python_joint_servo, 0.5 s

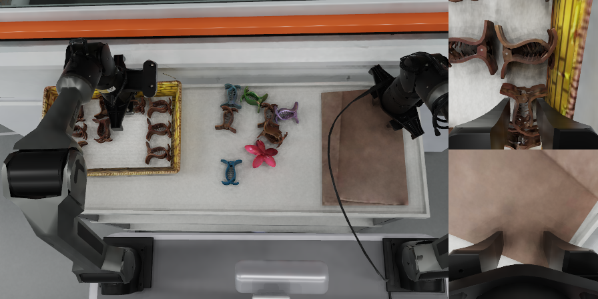R joints 5 103 -57 2 48 67, 311 -270 -59, 4 2 -100, 90 44 5, 51. L joints 0 109 -72 0 59 89, 351 291 -43, 0 0 -100, 100 1 0, 28. Camera 3 0 846, 25 8 -96, -2 -100 -9
right.servo_j([0.087, 1.798, -1.000, 0.031, 0.842, 1.168])
right.gripper.move(0.051)
left.servo_j([0.000, 1.909, -1.257, -0.006, 1.026, 1.555])
left.gripper.move(0.028)

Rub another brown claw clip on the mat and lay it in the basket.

right.servo_j([0.085, 1.791, -0.987, 0.020, 0.875, 1.155])
right.gripper.move(0.050)
left.servo_j([-0.105, 1.767, -1.312, -0.014, 1.145, 1.223])
left.gripper.move(0.058)
